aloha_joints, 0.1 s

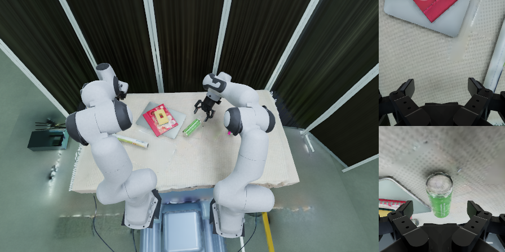R joints -4 44 15 -89 20 102 -6, 552 -50 81, -53 42 -74, -63 -78 0, 85. L joints 23 16 -1 -117 0 133 66, 546 473 162, 0 0 -100, -100 -1 0, 85. Camera -190 -17 1230, 50 2 -87, 8 -100 2
[0.399, 0.276, -0.011, -2.048, -0.001, 2.321, 1.159, 1.00, -0.066, 0.773, 0.263, -1.553, 0.357, 1.773, -0.100, 1.00]

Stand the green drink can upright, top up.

[0.399, 0.276, -0.011, -2.048, -0.001, 2.321, 1.159, 1.00, -0.048, 0.789, 0.269, -1.577, 0.342, 1.808, -0.114, 1.00]
